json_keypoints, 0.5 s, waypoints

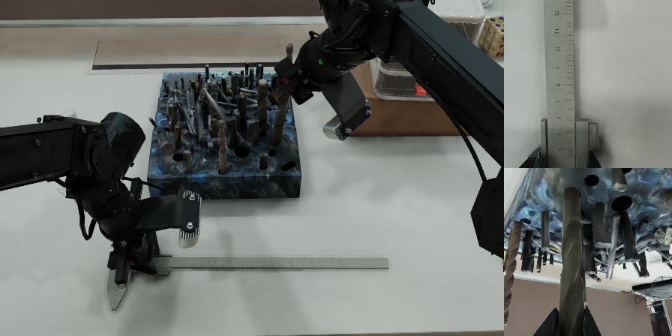R 500 -69 182, 44 42 -80, -69 73 0, 16. L 328 130 14, -2 -30 -95, -100 5 1, 29. Camera -124 13 718, 66 -4 -75, -5 -100 1
{"right": {"points": [447.8, -119.1, 277.0, 512.8, -81.8, 181.5, 488.2, -55.8, 181.6]}, "left": {"points": [330.5, 165.4, 128.2, 303.0, 130.8, 13.9, 352.3, 128.5, 13.4]}}

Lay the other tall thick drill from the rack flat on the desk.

{"right": {"points": [427.7, -120.6, 319.4, 497.1, -86.0, 227.3, 484.1, -71.0, 225.3]}, "left": {"points": [330.7, 165.6, 128.2, 308.6, 130.8, 13.8, 346.9, 129.0, 13.4]}}
